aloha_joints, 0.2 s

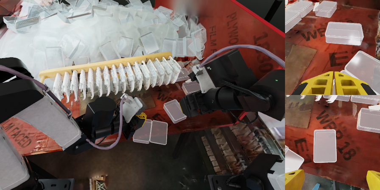R joints 36 56 40 -39 10 11, 229 -177 134, 56 20 -80, 37 -93 2, 74. L joints -52 102 20 59 7 2, 227 -8 49, 47 -79 -39, -86 -52 0, 0. Camera -90 6 554, 64 -2 -77, -3 -100 1
[-0.904, 1.789, 0.357, 1.028, 0.120, 0.035, 0.00, 0.631, 0.979, 0.700, -0.675, 0.169, 0.186, 0.79]

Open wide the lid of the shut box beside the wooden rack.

[-0.919, 1.853, 0.426, 1.049, 0.114, 0.036, 0.00, 0.647, 1.027, 0.620, -0.581, 0.141, 0.189, 0.78]
